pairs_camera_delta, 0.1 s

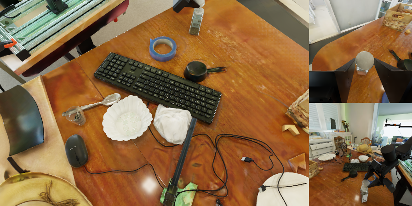R 153 -370 717, 80 35 48, -11 89 -45, 39. Camera 621, -1 -45 -89

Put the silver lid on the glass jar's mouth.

position x=+0 y=+5 z=+10 rotation rx=+0.1 ry=+0.0 rz=+0.2 grip=-5
